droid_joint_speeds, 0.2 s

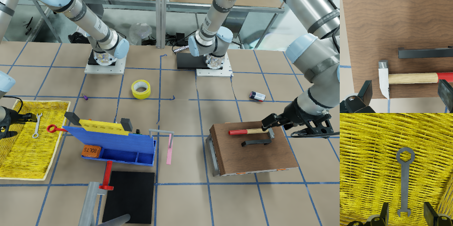R joints 56 -63 94 -109 -103 -46, 509 -633 76, -31 -6 -95, 21 -98 -1, 51. L joints -71 -106 -83 -79 90 16, 619 449 266, 2 0 -100, 6 -100 0, 87. Camera 860 13 813, -48 5 -87, 1 100 5

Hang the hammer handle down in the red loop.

[0.00, 0.00, 0.00, 0.00, 0.00, 0.00, 0.43, 0.03, -0.02, 0.00, 0.01, 0.00, 0.02, 0.00]
